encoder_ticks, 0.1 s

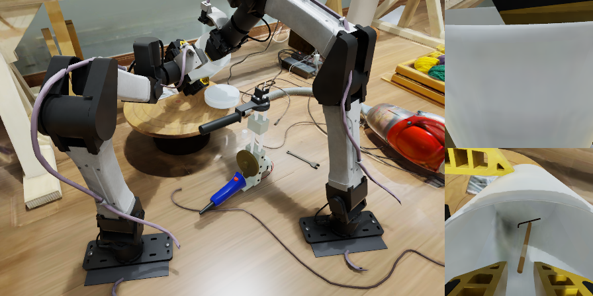R joints 31 112 127 -65 -9 -10, 409 14 297, 46 46 -76, 70 -71 -1, 18. L joints -14 89 54 28 34 49, 429 64 263, 68 -73 -10, -57 -43 -71, 92. Camera -339 86 615, 74 -10 -67, -13 -99 0
2402,3318,3488,1306,1949,1930,18,1891,3064,2665,2366,2430,2601,92

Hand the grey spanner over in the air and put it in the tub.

2394,3292,3506,1261,1944,1923,18,1891,3064,2665,2365,2431,2603,88
